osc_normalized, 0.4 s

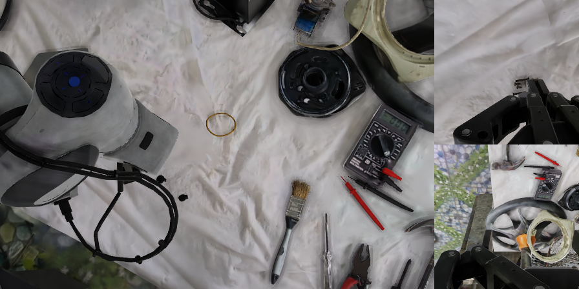R 345 -333 386, 44 0 -90, -1 100 0, 88. L 331 150 59, 0 1 -100, 72 70 0, 6. Camera 250 -46 886, 18 9 -98, 46 -89 0

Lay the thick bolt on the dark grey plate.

[0.000, 0.000, 0.000, 0.000, 0.000, 0.000, -1.00, 0.022, -0.003, 0.012, 0.000, 0.000, 0.000, 0.99]
